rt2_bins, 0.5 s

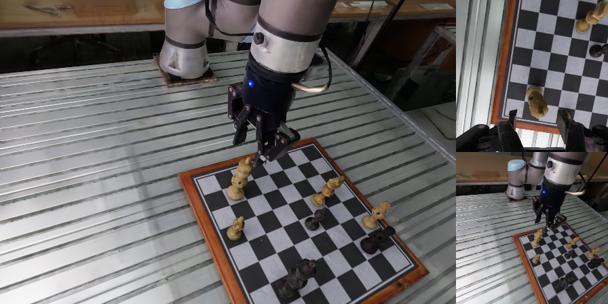R 478 -59 159, 0 0 -100, 98 17 0, 52. Camera 722 -272 500, -55 39 -74, 42 89 16

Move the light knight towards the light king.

0 128 128 137 128 128 128 107
